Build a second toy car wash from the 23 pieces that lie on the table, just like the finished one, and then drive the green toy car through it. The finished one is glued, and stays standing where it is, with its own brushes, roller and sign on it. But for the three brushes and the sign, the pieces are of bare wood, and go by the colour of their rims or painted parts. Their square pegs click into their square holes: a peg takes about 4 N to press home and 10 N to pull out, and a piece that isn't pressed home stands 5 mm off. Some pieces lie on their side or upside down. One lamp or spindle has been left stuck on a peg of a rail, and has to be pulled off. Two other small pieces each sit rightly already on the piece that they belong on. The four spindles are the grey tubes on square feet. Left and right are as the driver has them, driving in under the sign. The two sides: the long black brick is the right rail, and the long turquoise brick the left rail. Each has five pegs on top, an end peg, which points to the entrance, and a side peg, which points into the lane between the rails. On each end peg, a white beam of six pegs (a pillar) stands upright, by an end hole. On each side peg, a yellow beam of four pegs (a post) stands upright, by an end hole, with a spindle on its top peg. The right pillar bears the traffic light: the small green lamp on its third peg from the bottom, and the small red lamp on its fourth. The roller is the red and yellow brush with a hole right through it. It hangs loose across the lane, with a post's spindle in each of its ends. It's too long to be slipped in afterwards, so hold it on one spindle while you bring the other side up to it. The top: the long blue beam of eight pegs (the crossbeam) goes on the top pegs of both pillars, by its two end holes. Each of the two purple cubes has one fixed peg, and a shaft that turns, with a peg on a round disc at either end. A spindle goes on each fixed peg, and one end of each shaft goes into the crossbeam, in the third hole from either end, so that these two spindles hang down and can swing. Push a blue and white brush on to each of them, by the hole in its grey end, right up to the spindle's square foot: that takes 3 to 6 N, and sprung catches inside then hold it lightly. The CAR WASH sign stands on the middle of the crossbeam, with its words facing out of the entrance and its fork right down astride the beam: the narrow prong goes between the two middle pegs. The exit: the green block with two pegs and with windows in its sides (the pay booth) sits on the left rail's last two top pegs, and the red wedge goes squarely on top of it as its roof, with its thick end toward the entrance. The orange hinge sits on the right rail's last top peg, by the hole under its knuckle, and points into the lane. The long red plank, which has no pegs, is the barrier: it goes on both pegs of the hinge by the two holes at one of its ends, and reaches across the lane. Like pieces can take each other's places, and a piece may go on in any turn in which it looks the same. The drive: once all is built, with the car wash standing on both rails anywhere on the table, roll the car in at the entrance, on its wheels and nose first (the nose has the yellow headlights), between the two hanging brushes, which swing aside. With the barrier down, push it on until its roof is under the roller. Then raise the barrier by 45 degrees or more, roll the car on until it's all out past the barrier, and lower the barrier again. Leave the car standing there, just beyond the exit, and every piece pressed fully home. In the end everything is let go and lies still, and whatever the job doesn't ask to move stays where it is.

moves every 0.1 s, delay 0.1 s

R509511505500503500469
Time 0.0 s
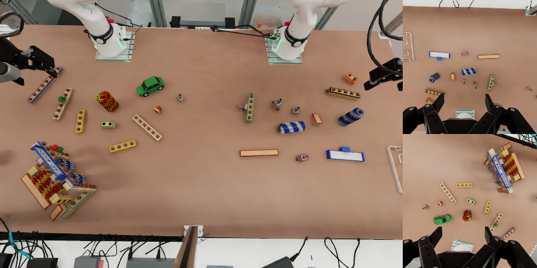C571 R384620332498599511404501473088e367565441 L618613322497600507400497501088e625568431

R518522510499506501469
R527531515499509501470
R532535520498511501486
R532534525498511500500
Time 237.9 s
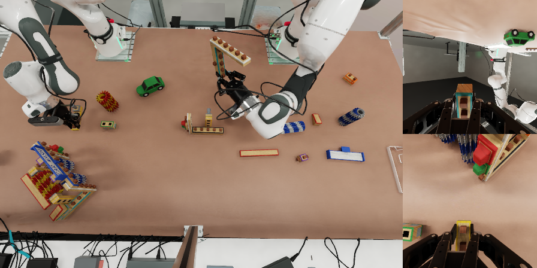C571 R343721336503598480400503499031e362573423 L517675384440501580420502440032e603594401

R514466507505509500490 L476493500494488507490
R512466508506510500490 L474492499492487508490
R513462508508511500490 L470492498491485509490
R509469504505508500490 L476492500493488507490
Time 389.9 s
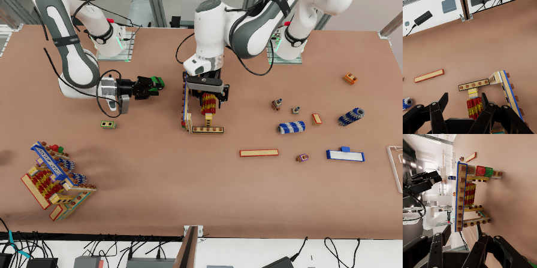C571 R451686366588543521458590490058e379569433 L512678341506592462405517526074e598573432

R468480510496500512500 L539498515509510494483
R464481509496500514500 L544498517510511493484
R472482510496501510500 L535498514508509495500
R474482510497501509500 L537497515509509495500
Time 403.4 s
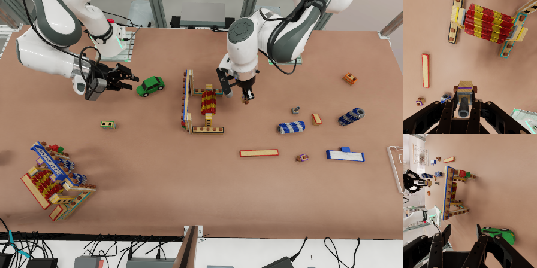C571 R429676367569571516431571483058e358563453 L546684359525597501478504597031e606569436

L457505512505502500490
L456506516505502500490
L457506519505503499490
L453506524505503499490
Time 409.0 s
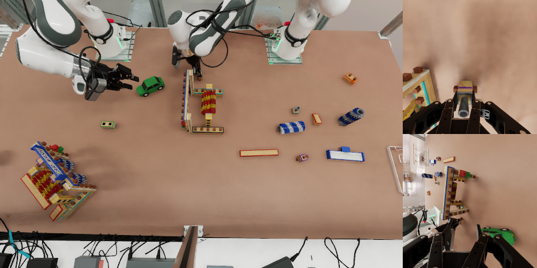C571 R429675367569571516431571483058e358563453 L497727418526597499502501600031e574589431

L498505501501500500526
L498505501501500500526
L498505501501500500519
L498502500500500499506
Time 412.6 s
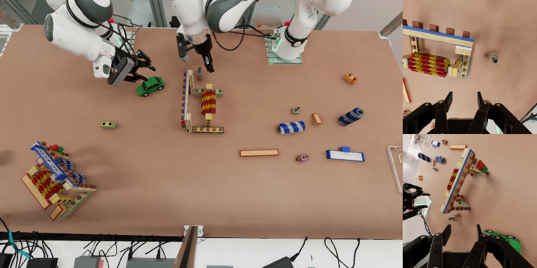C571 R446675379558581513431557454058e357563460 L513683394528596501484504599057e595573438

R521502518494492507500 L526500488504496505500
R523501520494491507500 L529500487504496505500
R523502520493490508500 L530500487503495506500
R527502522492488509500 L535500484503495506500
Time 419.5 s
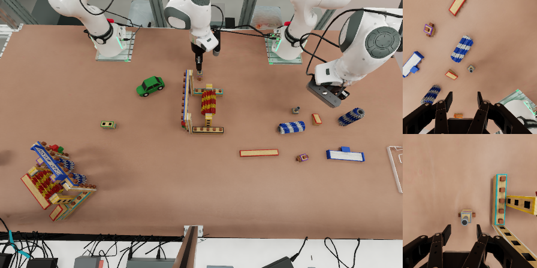C571 R496710417500600500497500400058e404575445 L623676356519597518432500573057e626563453

hold
R501510500
R501520500
R501529500500501500500
R502535500
R503530499
R504528499
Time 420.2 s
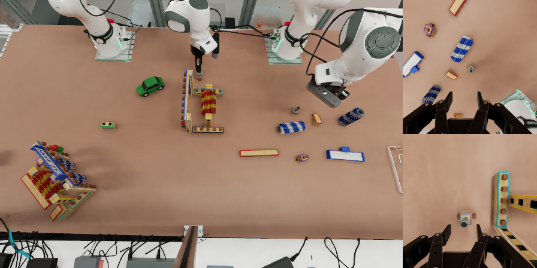C571 R496716418500600500496500400058e406577444 L623676356519597518432500573057e626563453

R504524499
R505522499
R505517499
R505516499
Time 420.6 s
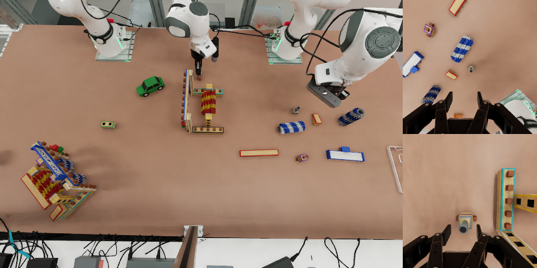C571 R495721418500600500496500400058e409579443 L623676356519597518432500573057e626563453

R505515498
R505516498
R505515498
R505516498
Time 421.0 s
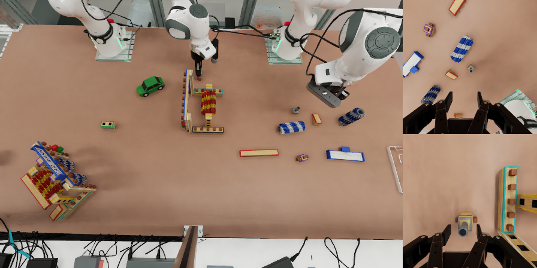C571 R495723418500600500496500400058e410580443 L623676356519597518432500573057e625563453

R505517498
R505515498
R506512498
R506510498
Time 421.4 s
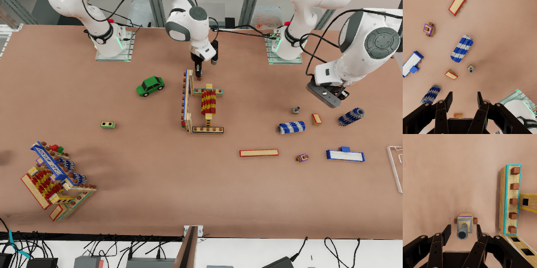C571 R495725418500600500496500400058e411581442 L623676356519597518431500573057e625563453

R506508498
R506507498
R506507498
R506507498
R505506498
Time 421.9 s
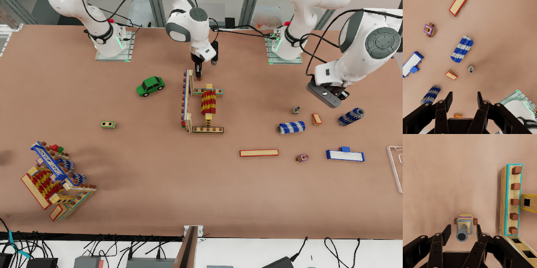C571 R496726418500600500496500400058e412581442 L623676356518597518431500573057e625563453

R504504499
R502501499
hold
R499498500
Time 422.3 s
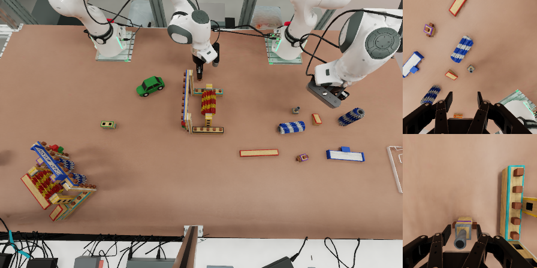C571 R497728417500600500496500400058e413583441 L623676356518597518431500573057e625563453

R498498501
R498498501
R498498501
R498498501
R498498501
R498498501
R498498501
R498498501
R498498501
R498498500
R498498500
R497498500
R497498500
R497499501
R497500501
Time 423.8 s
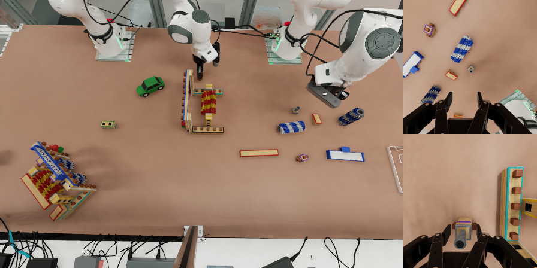C571 R497727417500600500496500400058e413583441 L623676356518597518431500573057e625563453

R497500501
hold
hold
hold
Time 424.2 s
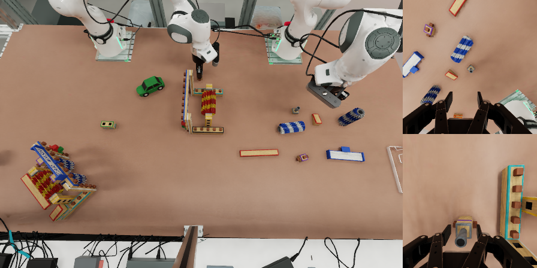C571 R496727418499600500496500400058e413582441 L623676356518597518431500573057e625563453

hold
hold
R501500499500500500460
R501500499500500500460
R501500499500500500460
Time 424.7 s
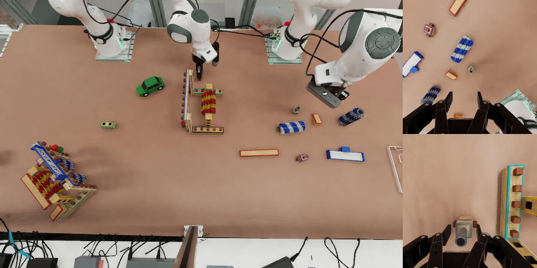C571 R496727418499600500496500400041e413582441 L623676356518597518431500573057e625563453

R501500500500500500460
R501501500500500500469
R501501500500500500469
R501501500500500500469
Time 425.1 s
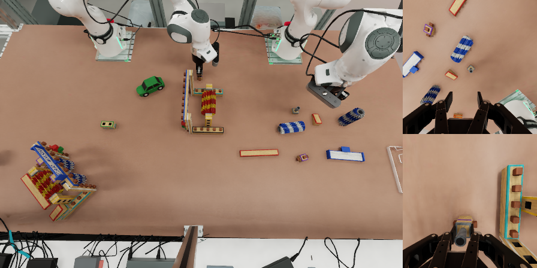C571 R496727417499600500496500400032e412581442 L623676356518597518431500573057e625563453

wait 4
R501486500
R501471500
R501468500
R501457501
R501452502
R501449504
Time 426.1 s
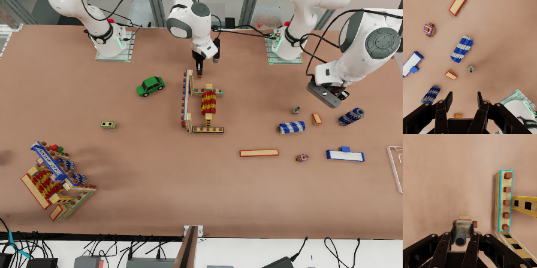C571 R496717416499600498496498400032e408578444 L623676356518597518431500573057e625563453

R501460505
R502460505503500498490
R502459505504500497490
R502455504504499496490
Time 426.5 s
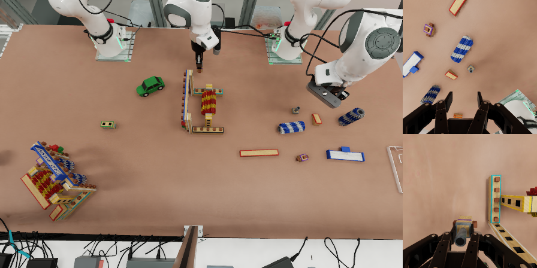C571 R496705416500600498495498400032e401573447 L623676356518597518431500573057e625563453

R502465504504498497490
R503464498505497490490
R504464492506495483490
R505464482507494477490
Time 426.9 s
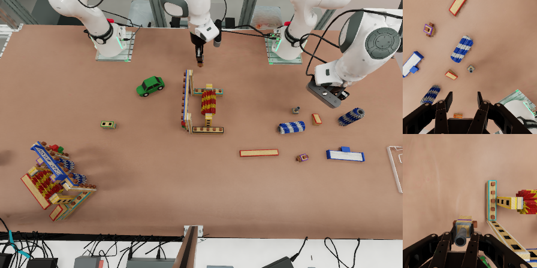C571 R498694416507600501497501400032e395570449 L623676356518597518431500573057e625563453

R503463474506494474490
R502466467505495473490
R504470464504495472490
R505474462503495473490 L486495497502496507500
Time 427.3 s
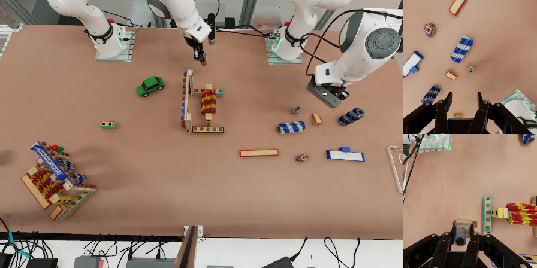C571 R501683407532594509503509400032e388567450 L623676356518597518431500573057e625563453

R507477461502495473490 L471491494503493513500
R505484471500497481490 L475491493503494512500
R506483469500497481490 L472491487504495514500
R509481467500498479490 L468492484506494517500
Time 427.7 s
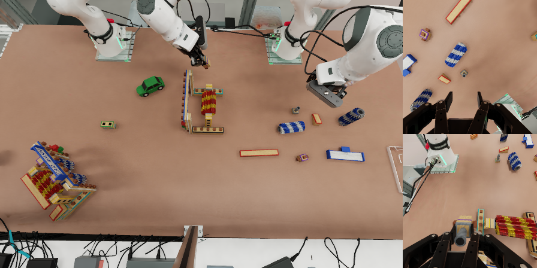C571 R502678398554583515510511401032e385566449 L613672355503598521426488566057e625563451

R509483472500498482490 L475496486505496514500
R509480466500498481490 L473496484506495515500
R512478463502497478490 L468495485506494517500
R512482469501498482490 L475496488505496514500
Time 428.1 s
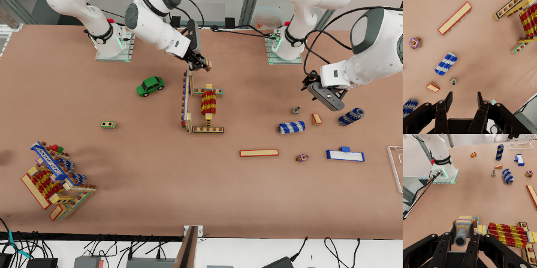C571 R503673392566573517514510401032e384566448 L604670352487596525425474560057e625564447

R512483463501498480490 L473494487505495515500
R515484459501498478490 L468492487506494517500
R515488466501498482490 L476494489505495513500
R515488459501499480490 L474494489506495514500
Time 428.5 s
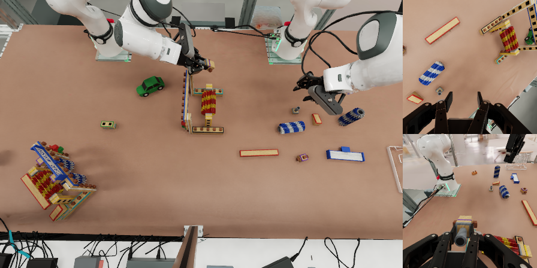C571 R504668384578559520518509402032e384567444 L594667350470591529426459553057e624565443

R516486456501499478490 L469492488507494516500
R515488463500499481490 L476495490505495514500
R514488458500500480490 L473495489506495515500
R515485454500500477490 L469494490507494517500
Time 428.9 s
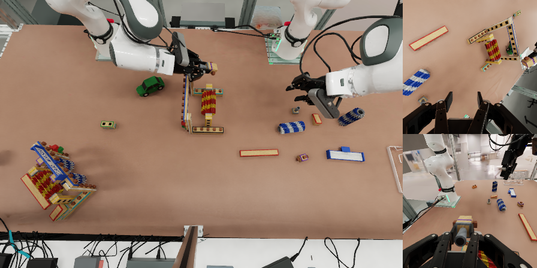C571 R506664377587544523522508403032e386569438 L584663348455584531430445546057e624566439

R514488462499501481490 L476495492506495513500
R513488456499501480490 L474495491506495514500
R514486453500502478490 L469493491507494516500
R513488461499502481490 L477495492506495513500
